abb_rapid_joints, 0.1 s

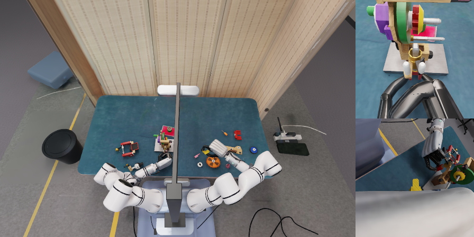R joints 29 -70 -10 -80 -112 91 10, 296 -192 205, -13 78 -61, 61 55 57, 19, tips -23 98 117, -42 114 145, -35 73 84, -48 74 69, -61 80 56. L joints -36 -107 5 -65 112 67 100, 346 68 76, 75 -1 -66, -1 -100 0, 22, tips 26 93 113, 52 116 136, 44 73 82, 57 75 69, 70 80 55. Camera -156 -2 1303, 54 -1 -84, -1 -100 1
T_ROB_R: MoveAbsJ [29.0,-70.4,-10.3,-80.4,-112.0,90.6,10.1], vmax, fine, tool0;
T_ROB_R: g_MoveTo 18.9;
T_ROB_R: Set_thumb [-22.9,97.8,117.5];
T_ROB_R: Set_index [-42.5,113.5,144.9];
T_ROB_R: Set_middle [-34.9,73.5,83.9];
T_ROB_R: Set_ring [-47.6,74.4,69.1];
T_ROB_R: Set_little [-61.5,80.5,55.8];
T_ROB_L: MoveAbsJ [-36.2,-106.9,4.6,-65.0,111.8,66.9,99.5], vmax, fine, tool0;
T_ROB_L: g_MoveTo 22.1;
T_ROB_L: Set_thumb [26.0,92.5,112.9];
T_ROB_L: Set_index [52.4,115.9,136.3];
T_ROB_L: Set_middle [44.5,73.2,82.3];
T_ROB_L: Set_ring [57.3,75.1,68.6];
T_ROB_L: Set_little [69.9,80.4,54.5];

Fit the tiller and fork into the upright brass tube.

T_ROB_R: g_MoveTo 0.0;
T_ROB_R: Set_thumb [-23.1,97.5,117.9];
T_ROB_R: Set_index [-42.4,113.2,144.7];
T_ROB_L: MoveAbsJ [-37.4,-105.4,5.2,-65.0,113.0,67.9,97.7], vmax, fine, tool0;
T_ROB_L: g_MoveTo 0.0;
T_ROB_L: Set_thumb [26.1,92.4,113.1];
T_ROB_L: Set_index [52.3,115.8,136.2];
